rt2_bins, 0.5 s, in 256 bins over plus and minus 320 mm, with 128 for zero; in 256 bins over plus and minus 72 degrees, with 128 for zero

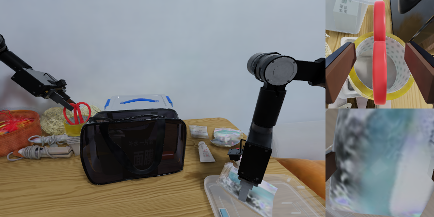R 418 -212 51, 0 0 -100, 84 -54 0, 74. L 625 329 176, -8 -75 -65, -94 -16 30, 42. Base. Camera 119 1 389, 92 1 -39, 2 -100 1

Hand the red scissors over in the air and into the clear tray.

0 128 128 125 128 128 128 0 128 126 126 128 128 128 118 128 128 128
